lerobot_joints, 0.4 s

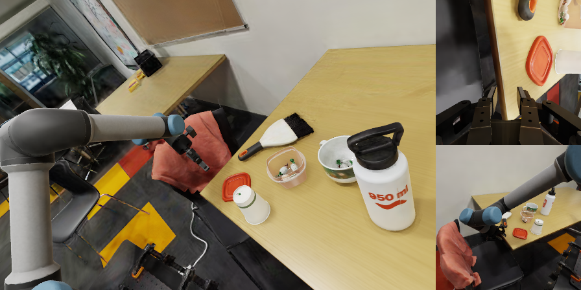R joints -167 -40 86 -105 -126 49, 572 123 45, -26 -67 -70, -32 -62 72, 28. Camera 199 -628 655, 45 69 -56, 47 -72 -51
{"j1.pos": -166.7, "j2.pos": -40.4, "j3.pos": 85.6, "j4.pos": -104.6, "j5.pos": -126.1, "j6.pos": 48.7, "grip.pos": 33}

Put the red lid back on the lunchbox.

{"j1.pos": -178.0, "j2.pos": -50.2, "j3.pos": 97.7, "j4.pos": -122.8, "j5.pos": -111.9, "j6.pos": 47.4, "grip.pos": 33}
